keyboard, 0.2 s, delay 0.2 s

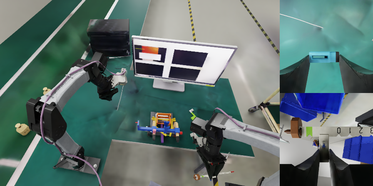R 300 729 123, -8 84 -54, 97 19 15, 16. L -161 668 498, 44 89 14, 18 7 -98, 51. Camera 869, 0 79 61, 100 0 0

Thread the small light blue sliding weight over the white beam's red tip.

R> d12 f5 s2 i1 q6 j1 x16 L> d22 r6 s11 i3 q4 l1 x42
